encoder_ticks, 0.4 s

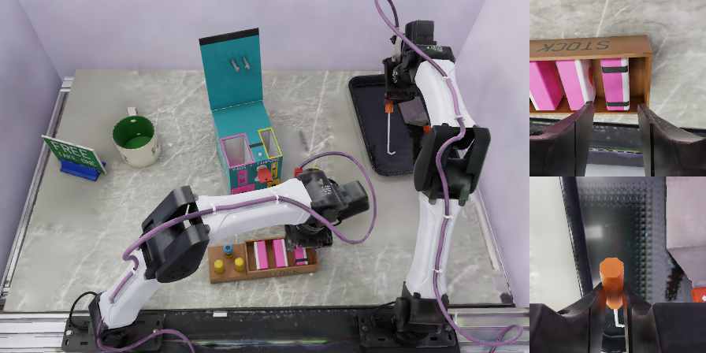R joints -3 133 126 -52 -3 -4, 548 -336 123, 51 1 -86, 3 -100 0, 16. L joints -69 125 109 -69 -15 -73, 168 -89 89, 25 2 -97, 9 -100 0, 40. Camera -174 22 975, 50 -3 -87, -2 -100 3
2010,3566,3482,1460,2019,2002,16,1264,3475,3287,1257,1875,1212,40

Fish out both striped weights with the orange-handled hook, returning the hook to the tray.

2004,3567,3412,1546,2011,2001,1,1266,3481,3234,1323,1871,1208,40
